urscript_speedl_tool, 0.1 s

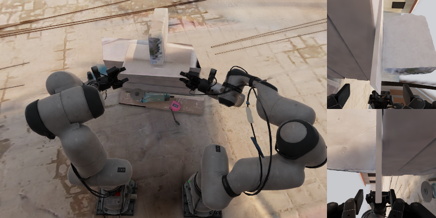R 102 858 681, -87 1 48, 1 100 -1, 50. L -212 861 703, 87 2 49, 0 -100 3, 89. Camera 1172, 0 88 48, 100 0 0

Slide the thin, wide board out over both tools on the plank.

speedl(in_tool([0.000, 0.000, 0.000, 0.00, 0.00, 0.00]), a=5) # right
rq_move(111) # right
speedl(in_tool([-0.002, 0.004, -0.002, 0.00, 0.00, 0.00]), a=5) # left
rq_move(1) # left
